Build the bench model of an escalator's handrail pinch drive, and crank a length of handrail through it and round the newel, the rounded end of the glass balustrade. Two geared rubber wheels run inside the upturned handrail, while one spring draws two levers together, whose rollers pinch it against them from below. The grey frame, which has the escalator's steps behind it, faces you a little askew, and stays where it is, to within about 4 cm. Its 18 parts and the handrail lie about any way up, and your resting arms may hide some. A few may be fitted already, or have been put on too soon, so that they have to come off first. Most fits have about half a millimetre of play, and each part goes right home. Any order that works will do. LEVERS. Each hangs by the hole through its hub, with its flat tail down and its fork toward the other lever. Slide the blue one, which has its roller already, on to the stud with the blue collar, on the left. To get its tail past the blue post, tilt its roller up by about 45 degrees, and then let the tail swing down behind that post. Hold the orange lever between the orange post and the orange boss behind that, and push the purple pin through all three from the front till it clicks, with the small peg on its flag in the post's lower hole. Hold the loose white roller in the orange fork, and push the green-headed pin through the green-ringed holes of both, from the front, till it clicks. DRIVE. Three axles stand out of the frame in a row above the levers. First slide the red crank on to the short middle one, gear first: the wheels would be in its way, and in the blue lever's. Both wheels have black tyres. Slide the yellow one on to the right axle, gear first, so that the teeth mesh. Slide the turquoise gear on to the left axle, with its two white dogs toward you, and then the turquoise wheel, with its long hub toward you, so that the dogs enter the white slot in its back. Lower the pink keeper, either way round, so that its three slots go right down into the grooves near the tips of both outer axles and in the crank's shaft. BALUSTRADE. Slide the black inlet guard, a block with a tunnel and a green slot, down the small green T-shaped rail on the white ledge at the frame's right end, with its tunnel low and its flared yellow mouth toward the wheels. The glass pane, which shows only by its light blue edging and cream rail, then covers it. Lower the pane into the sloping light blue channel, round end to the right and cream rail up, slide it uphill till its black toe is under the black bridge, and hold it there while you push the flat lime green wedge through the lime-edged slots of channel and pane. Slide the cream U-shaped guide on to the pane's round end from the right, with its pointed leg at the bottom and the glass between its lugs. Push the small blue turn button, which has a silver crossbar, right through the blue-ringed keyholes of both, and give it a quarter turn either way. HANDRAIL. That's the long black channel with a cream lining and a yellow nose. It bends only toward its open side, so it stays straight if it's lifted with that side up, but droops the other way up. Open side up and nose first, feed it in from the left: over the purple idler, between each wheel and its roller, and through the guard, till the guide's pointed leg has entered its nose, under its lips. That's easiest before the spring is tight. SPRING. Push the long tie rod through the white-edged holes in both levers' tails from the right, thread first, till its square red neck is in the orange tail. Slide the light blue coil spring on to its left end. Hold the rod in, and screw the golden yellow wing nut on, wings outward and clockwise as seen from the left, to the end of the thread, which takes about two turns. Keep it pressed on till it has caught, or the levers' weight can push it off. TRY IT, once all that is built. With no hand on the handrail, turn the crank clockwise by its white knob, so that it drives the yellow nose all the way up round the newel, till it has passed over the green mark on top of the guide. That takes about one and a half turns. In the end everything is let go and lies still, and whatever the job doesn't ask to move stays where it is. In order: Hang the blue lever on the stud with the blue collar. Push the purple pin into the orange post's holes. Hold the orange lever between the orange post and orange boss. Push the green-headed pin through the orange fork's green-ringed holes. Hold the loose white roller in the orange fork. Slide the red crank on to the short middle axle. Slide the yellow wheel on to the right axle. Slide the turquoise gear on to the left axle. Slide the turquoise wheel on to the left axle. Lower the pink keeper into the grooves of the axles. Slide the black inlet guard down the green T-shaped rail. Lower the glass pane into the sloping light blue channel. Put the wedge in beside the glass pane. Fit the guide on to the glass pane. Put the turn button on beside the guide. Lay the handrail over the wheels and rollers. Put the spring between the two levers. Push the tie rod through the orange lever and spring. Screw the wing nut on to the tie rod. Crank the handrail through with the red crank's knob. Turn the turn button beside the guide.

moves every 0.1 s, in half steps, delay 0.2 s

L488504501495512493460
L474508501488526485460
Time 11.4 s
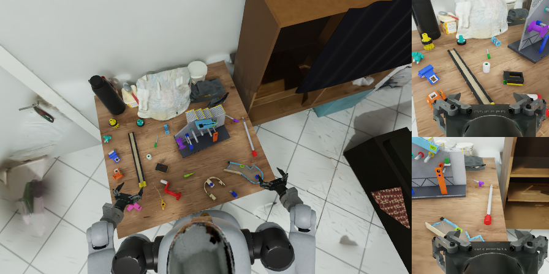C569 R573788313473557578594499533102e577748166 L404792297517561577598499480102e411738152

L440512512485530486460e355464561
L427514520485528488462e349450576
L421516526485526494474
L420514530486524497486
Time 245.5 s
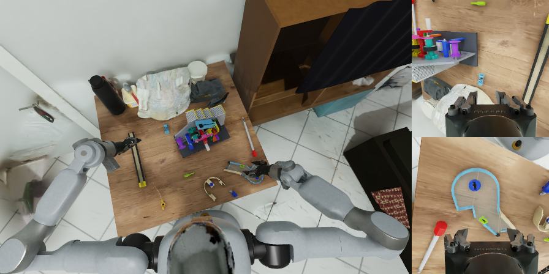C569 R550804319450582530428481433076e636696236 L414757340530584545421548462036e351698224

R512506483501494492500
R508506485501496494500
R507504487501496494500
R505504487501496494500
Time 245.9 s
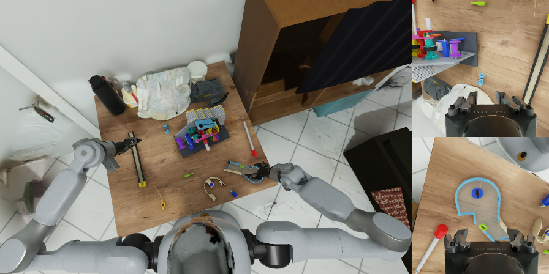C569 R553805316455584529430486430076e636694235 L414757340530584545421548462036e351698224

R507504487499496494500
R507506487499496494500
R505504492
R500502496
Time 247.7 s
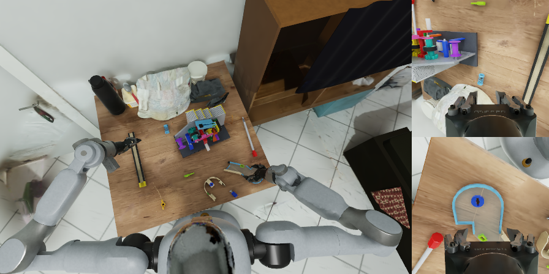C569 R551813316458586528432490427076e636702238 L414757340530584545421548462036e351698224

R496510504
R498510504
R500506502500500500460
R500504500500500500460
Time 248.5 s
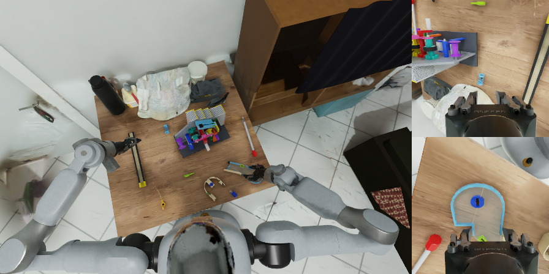C569 R550815316458586528433490427060e635705238 L414757340530584545421548462036e351698224

hold
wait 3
R500486500 L515510496489508489485
R500470500 L531520491478516480485
R482448502500498504490 L533522491478514482489
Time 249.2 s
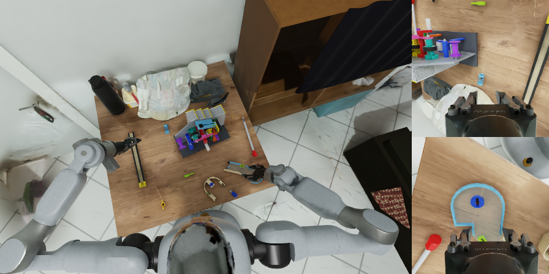C569 R550815316458586528432490427060e636704238 L415757339532584544421549463034e352697225

R461434504501494510490 L537516490481512486500
R452432501501494512490 L544514485483512486500
R448440498500492516490 L548512483483512486500
R438446495500488520490 L552514479482512484500
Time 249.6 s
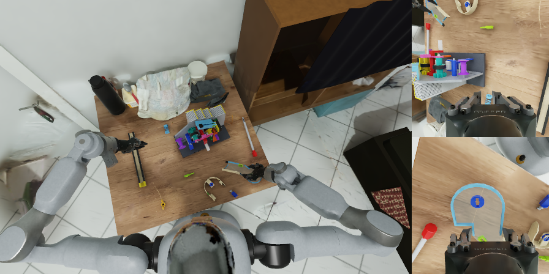C569 R546807315454585525434486426060e636702238 L424760336546584528424554464022e352693232

R436452495498488522490 L556512480482512484500
R458468500501492514490 L531510489489506493500
R460468500501492514490 L536508488489508493500e505504529
R448460494498490520490 L556508480485510486500e508506539
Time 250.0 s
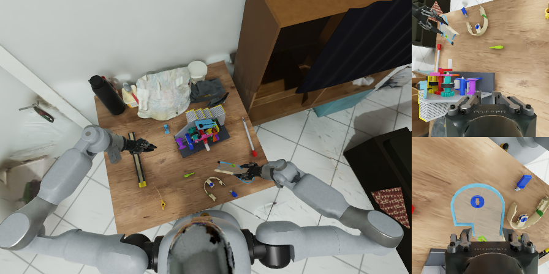C569 R535798313442579520442477422060e636702238 L435762332557581514427558464022e353689240

R434452495497488524490 L569508477484512484500
R438454495498488522490 L567506477483512486500
R438456493498488522490 L567506477483512486500
R441456492498488522490 L567508475483512486500
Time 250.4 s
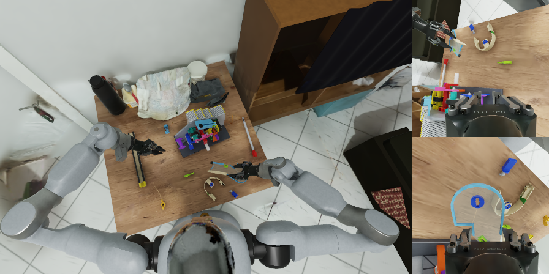C569 R525791311431571514451468419060e635706240 L446763328565576501429560463022e355690248

R460468496501492514490 L542504486489508491500e505552529
R464468498501490514490 L544502487491508489500e507558527
R454462493498488518490 L558500484487510487500
R444456494498488522490 L571504475483512486500
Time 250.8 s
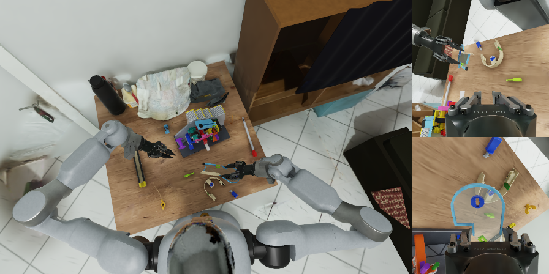C569 R515785309422562507462461416060e634712242 L458764323570570488432562462022e358694256

R462468496499492514490 L548502487491508491500
R466468496499490514490 L544504485491506491500e515532526
R462464494496488518490 L558500480489508489500
R456462493496488520490 L567502475487510487500
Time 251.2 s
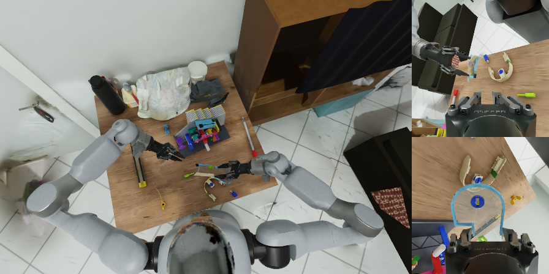C569 R506779307415553499473455415060e633719245 L469764319575563478434565461022e361702263

R470472497499492514490 L548500485491508491500
R480476496499492512490 L537506488494504495500
R486478497499492512490 L535504490
R488480499499492510490 L534506487496502498500e511534509
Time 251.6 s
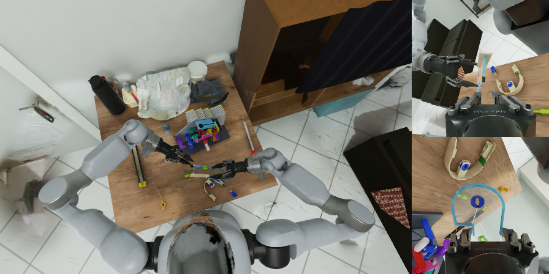C569 R500773306410543492484450415060e630725249 L480765315577556469436566460022e364708269

R490484499499494508490 L529502489e511538507
R492486499499496508490 L525502493
R494488499499496506490 L517500494
R494488499500496504490 L515502494498502498500
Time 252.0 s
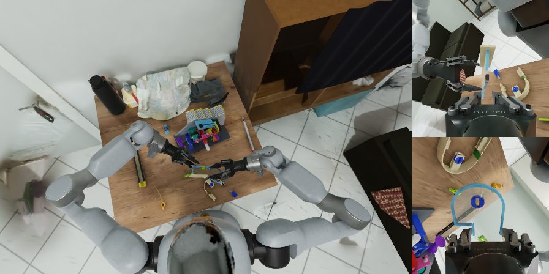C569 R498771305408537487491449415060e629727251 L486766313578554468437566459022e367713271

R494488499500496504490 L515502494e508524503
R494488499 L515502496e508528501
R496490500500498504490 L513500495
R496488500499498506490 L513500495
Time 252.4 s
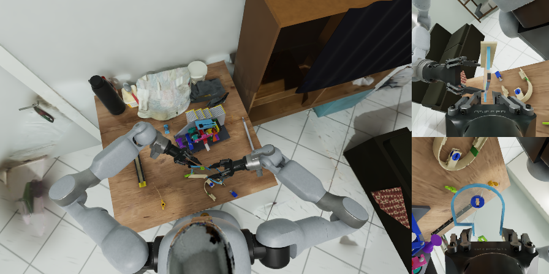C569 R497770305408535484495448415060e628729252 L489766312578553467437566459021e368716272

R496490500 L508500497
R498494500e501492506 L504500498
R498494498e501490506
R502496502
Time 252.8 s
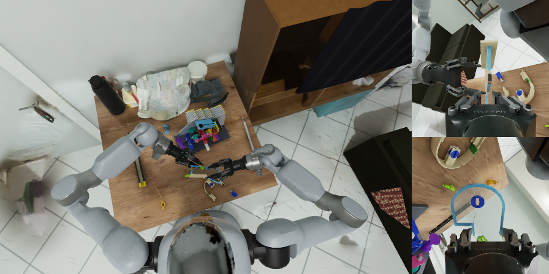C569 R496769304407532483497447415060e628729252 L490766311578553466437566459021e368717272

R500494502
R500496500
hold
hold
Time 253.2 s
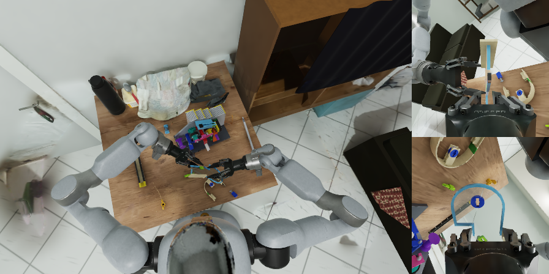C569 R496769305407532483497447415060e628729253 L490766311578553467437567459021e368717272

hold
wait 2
L515510494
L525518489498502500500
L526520485
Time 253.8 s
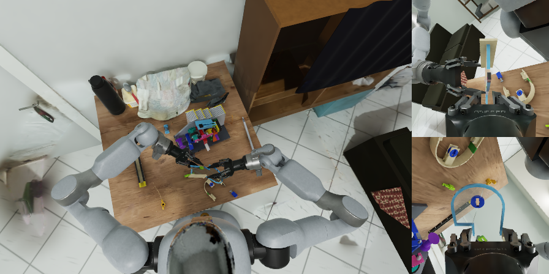C569 R496768304407532483497447415060e628728253 L491767311578553467437567459021e368718272

L513514493e508526501
L509512495e506528497
L513508495
L513508491
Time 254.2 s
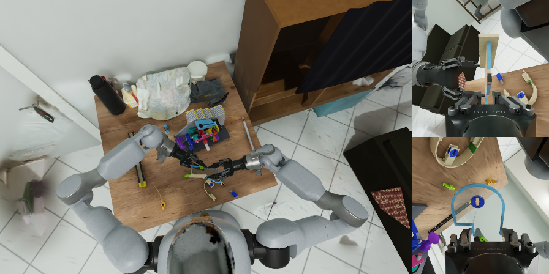C569 R496768304407532483497447415060e628728253 L495770309578553465437566460021e370721274

L511506493
L511506495
L506506497e506518497
L506506497e506522497
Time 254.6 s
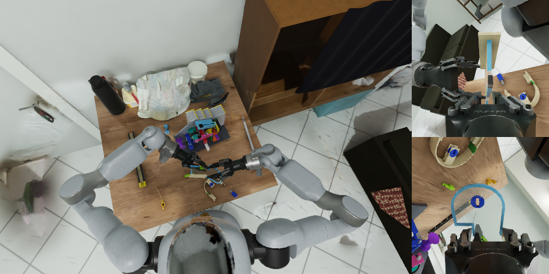C569 R496768304407532483497447415060e628728253 L497771308578553466437566460021e371724274

L508506497
L506504497
L502502496500500500478
L500500498500500500478
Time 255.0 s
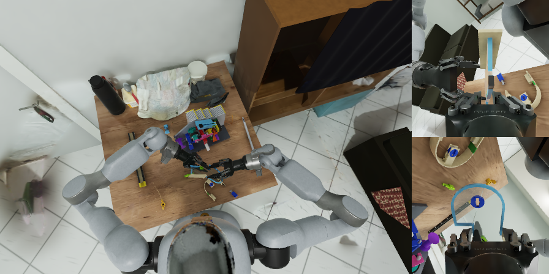C569 R496768304407532483497447415060e628728253 L499772308578553465437566460021e372727274

L500500500500500500487
hold
hold
hold
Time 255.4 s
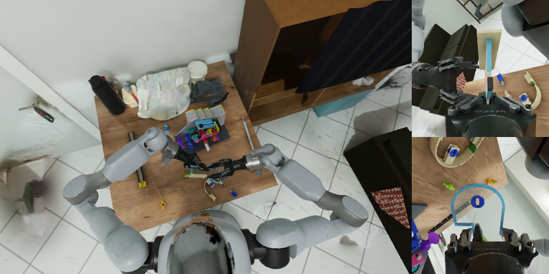C569 R496768304407532483497447415060e628728253 L499773307578553465437566460005e373727274

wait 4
R500500500500500500517
R500500500500500500517
R500500500500500500515
R500500500500500498505
hold
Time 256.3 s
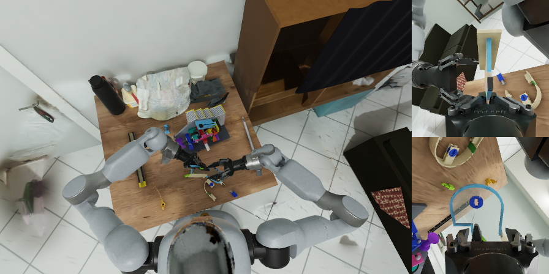C569 R496768304407532483497447415073e628728253 L499773308578553466437566459005e373727274

hold
hold
R529492507
R557482512
R557484516
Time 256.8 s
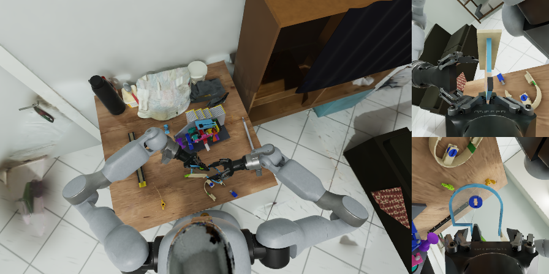C569 R497768304407532483497447415075e629727252 L499772308578553466437566459005e373727274

R555486514
R557482512
R557484516
R531492509
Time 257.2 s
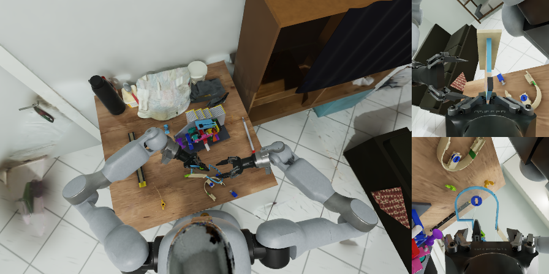C569 R508764306407532483498447415075e631721249 L499772307578553466437566459005e373727274

R523494507
R526490505
R529490507
R523492507
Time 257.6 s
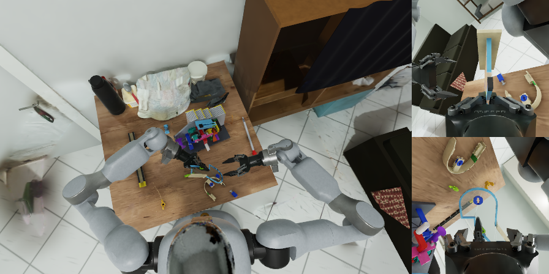C569 R515762307407533483497447415075e633717247 L499772307578553466437566460005e373727274

R518494504
R514496503
R514496503
R514496503
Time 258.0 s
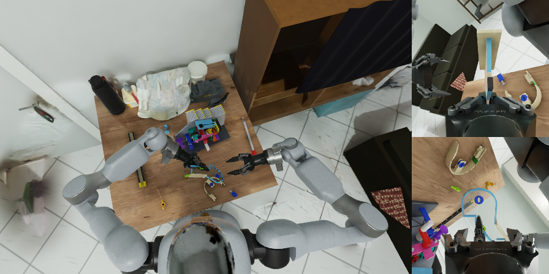C569 R519761308407533483497447415075e634714246 L499772307578553466437566460005e373727274

R514494503
R512496503
R506496503
hold
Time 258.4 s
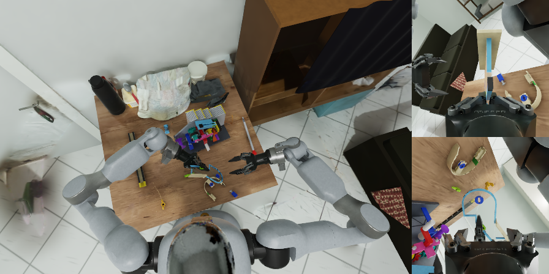C569 R521760309407533483497447415075e634713245 L499772307578553466437566460005e372727274

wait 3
R500498498494502515500 L492476517499492488496
R500498496491504527500 L486452535496486477496
R504510496490504521500 L484458537498486482496
R505506494487506525500 L490456533496482479496e487520466
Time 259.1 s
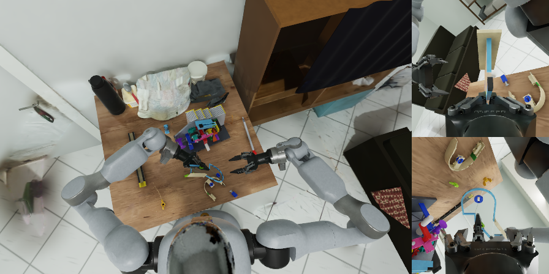C569 R522758309404523484501445416075e634714245 L498767310583546468444571456005e371727271

R503500494486508533500 L495444532493478473496e487528456
R505510488480512532500 L499440528487476470496
R505508490480514532500 L506442523487476472496
R505506488481516530500 L511452513484476476496
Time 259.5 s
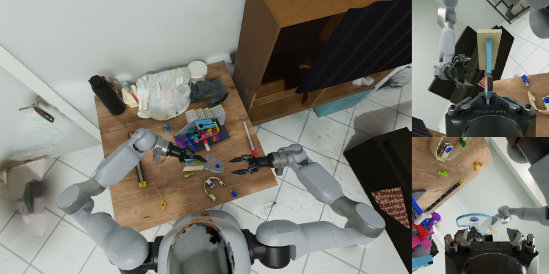C569 R522757308401504487508440420075e633717244 L497758316592532478461576447005e368730264

R503506488479518528500 L513454507480478476496e492524459
R503506486477520524500 L518460502478478478496e496530459
R504504484477522524500 L522466500478478478496
R501504486478524520500 L525472495476480479496
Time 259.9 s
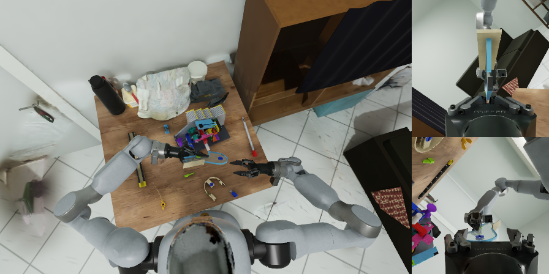C569 R524757308402481501512432427075e633719242 L499748319599513491485573433005e365732257

R499506486476526518500 L527480491474480481496
R499502486474528515500 L531490491471480485496
R500502484474528513500 L534498487469482485496
R498500486475526511500 L538512486469484485496e513538475
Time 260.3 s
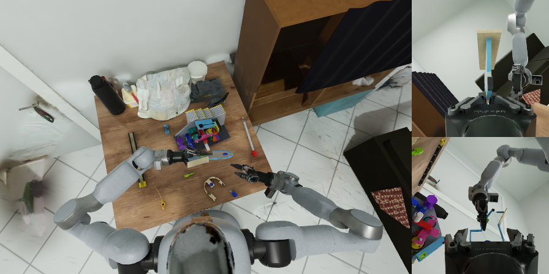C569 R525756307408469524509424436075e634717238 L504743320600498507506560420005e365736250

R495500489473528511500 L542526484469484487496e519546476
R495498491477522508500 L537538490479490490496
R493498489483516504500 L529542493488496495496
R496498496488512503500 L522546502492496497496
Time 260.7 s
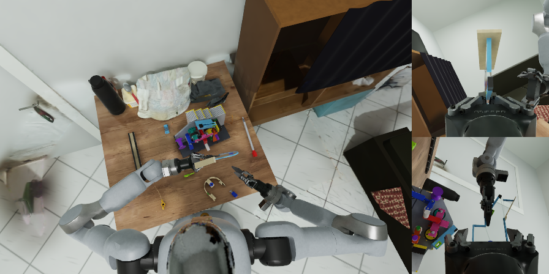C569 R525756306418468547504414449075e635712236 L512746318598491520522541411005e367742246

R495500493490510503500 L516538504
R496500498492508503500 L514530501496498500496
R496502496494504501500 L508520501
R492500501494506501500 L504510500
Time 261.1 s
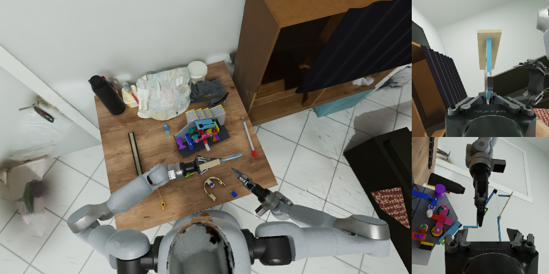C569 R524755306423470557502411455075e635710236 L516754318597490522524536410005e370748246

R489498507492508501500 L500504500
R487496507494506501500
R489496505494506501500
R489496505494506501500
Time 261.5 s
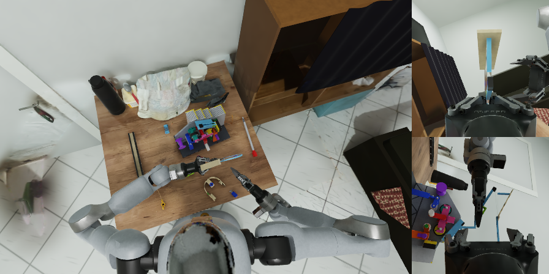C569 R523755307426472561500409459075e635710236 L517755318597490523525535410005e371749246

R487496505494506501500e499510488
R489498505494506501500e499512486
R494496501
hold
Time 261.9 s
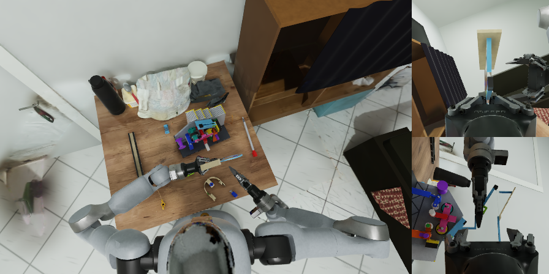C569 R521754308429474565499407463075e635711235 L517756318597491523525535410005e371749246

hold
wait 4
R489496513
R480492522
R475484524
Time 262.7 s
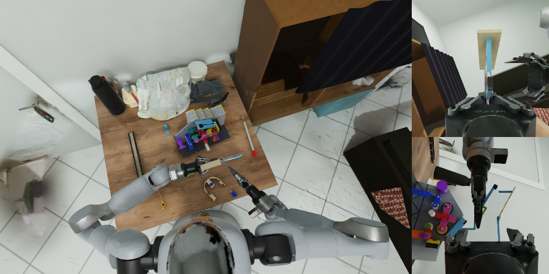C569 R520754309430475567499407464075e635712234 L517756318597491523525535410005e371749246

R485488512
R489490511
R489494511
R487492511
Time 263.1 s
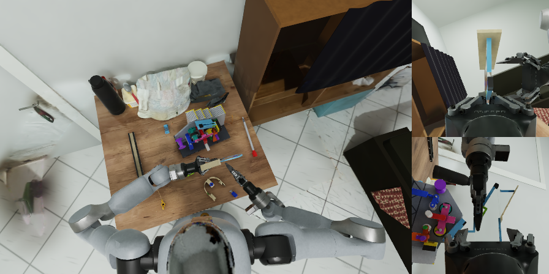C569 R517753312430475567499407464075e634716233 L517756318597491523525535410005e371749246

R489494509e495518489
R489494509e495518489
R495496506
R494496503
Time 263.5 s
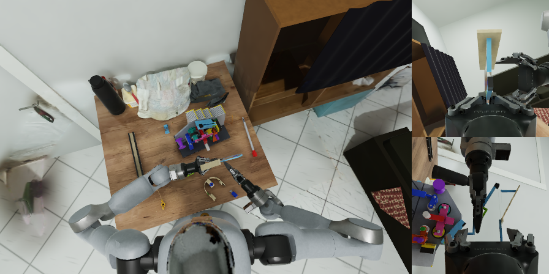C569 R514752314430475566499407464075e634718233 L517756318597491523525535410005e371749246

R491496505
R493496505
R496496504500500502460
R498498502500500500460
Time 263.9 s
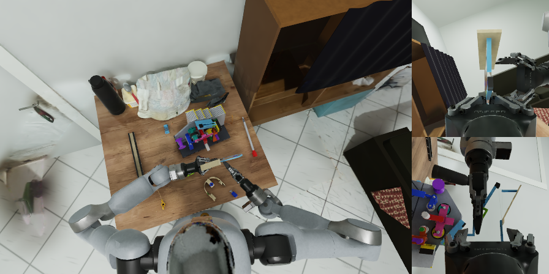C569 R513751315430475567499407464075e633720232 L517756318597491523525535410005e371749246

R500498500500500500460
R500498500500500500460
R500500500500500500460
R500500500500500500460
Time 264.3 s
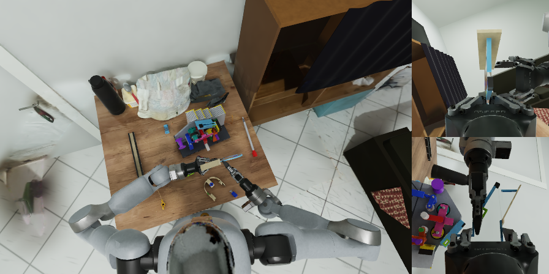C569 R513751316430475567499407464060e633720232 L517755318597490523525535410005e371749246

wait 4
L500500500500500500517
L500500500500500500517
L500502500500500500514
hold
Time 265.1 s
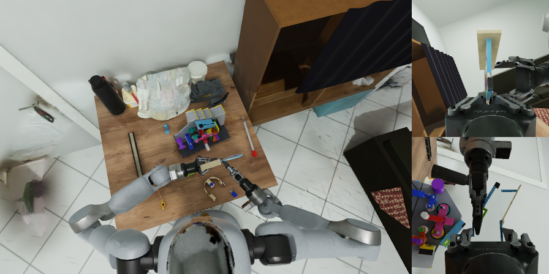C569 R513751316430475567499407464060e633720232 L517755318597490523525536410017e371749246

hold
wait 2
L475504493
L451506489
L462506494
